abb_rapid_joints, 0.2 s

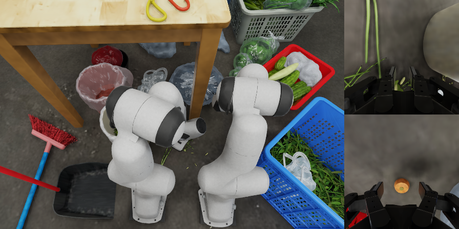R joints 1 23 -13 -140 -4 177 149, 529 -296 42, 23 -14 -96, 36 93 -5, 62. L joints -13 2 -15 -165 61 142 68, 273 109 40, 14 52 -84, 28 80 54, 25. Camera -174 43 1146, 48 3 -88, 5 -100 0
T_ROB_R: MoveAbsJ [1.1,22.8,-13.4,-139.8,-4.1,176.9,149.1], vmax, fine, tool0;
T_ROB_R: g_MoveTo 61.5;
T_ROB_L: MoveAbsJ [-12.7,2.5,-14.7,-165.4,61.3,142.4,68.3], vmax, fine, tool0;
T_ROB_L: g_MoveTo 24.8;

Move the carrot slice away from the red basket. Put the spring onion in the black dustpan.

T_ROB_R: MoveAbsJ [2.8,27.5,-14.1,-137.4,1.2,179.7,146.5], vmax, fine, tool0;
T_ROB_R: g_MoveTo 62.0;
T_ROB_L: MoveAbsJ [-13.3,7.0,-15.1,-162.6,61.8,142.2,64.8], vmax, fine, tool0;
T_ROB_L: g_MoveTo 25.1;
